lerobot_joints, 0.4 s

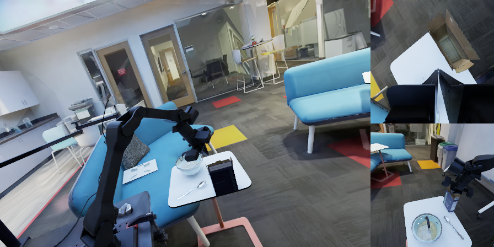R joints 37 131 102 -44 14 82, 428 278 195, 38 0 -92, -67 -69 -27, 0. Camera 256 -441 623, 16 93 -33, 92 -26 -29
{"j1.pos": 37.4, "j2.pos": 130.6, "j3.pos": 102.4, "j4.pos": -43.9, "j5.pos": 13.6, "j6.pos": 81.6, "grip.pos": 0}

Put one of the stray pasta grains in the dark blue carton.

{"j1.pos": 36.2, "j2.pos": 128.6, "j3.pos": 104.1, "j4.pos": -47.1, "j5.pos": 17.9, "j6.pos": 67.4, "grip.pos": 0}
